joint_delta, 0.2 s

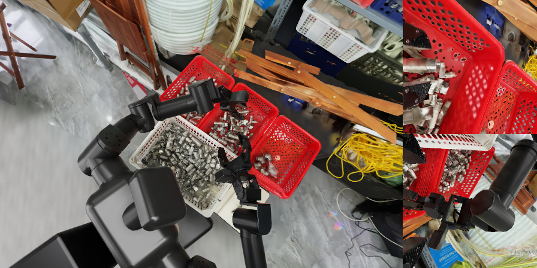R joints -32 -52 48 -132 -4 16 27, 403 51 251, 34 88 -33, 72 -2 69, 78. L joints -34 23 -27 -92 0 62 -45, 579 121 60, 43 -48 -76, -75 -67 1, 20. Camera 198 -39 1254, 12 16 -98, 80 -60 0

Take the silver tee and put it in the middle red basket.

R500499500500499502502501 L501492495533496470509480
